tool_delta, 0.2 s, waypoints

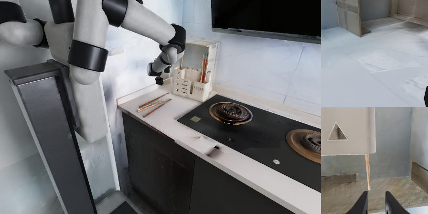R 53 346 1111, 55 21 81, -82 -2 57, 15. L -114 55 1042, 54 61 58, -43 79 -43, 89. Camera 557, 0 49 87, 100 1 0

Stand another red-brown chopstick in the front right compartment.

R527488467502527498501 L500500500
